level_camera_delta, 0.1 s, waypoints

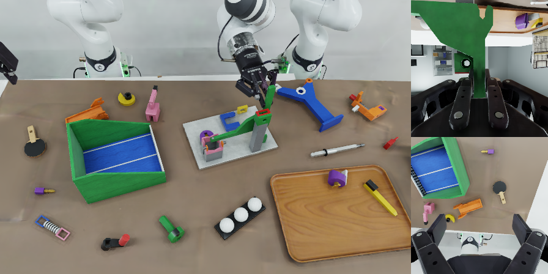R -448 517 503, 4 99 11, -100 5 -7, 88. L 193 703 627, 32 26 -91, 94 -1 33, 19. Camera 896, 2 82 58, 100 -2 0

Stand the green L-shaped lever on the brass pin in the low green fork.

L500505499498501501481
